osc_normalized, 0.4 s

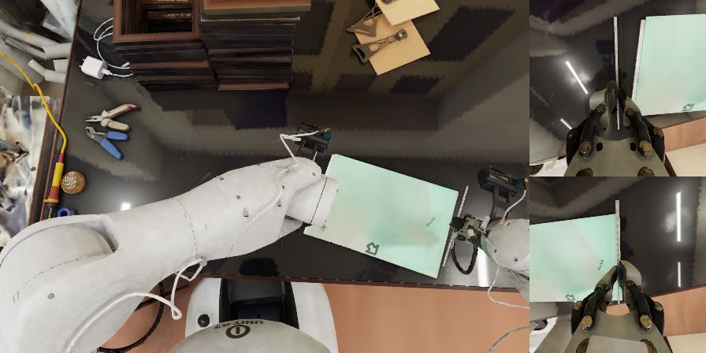R 249 -476 44, 24 -10 -97, -47 -88 -2, 3. L 366 -151 43, 20 -18 -96, -43 -90 8, 3. Camera 252 -47 775, 19 -2 -98, -9 -100 0

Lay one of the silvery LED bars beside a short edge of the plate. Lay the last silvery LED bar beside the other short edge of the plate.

[-0.093, -0.008, -0.062, 0.007, -0.001, 0.061, 1.00, 0.005, -0.153, -0.063, 0.006, 0.010, -0.019, 1.00]
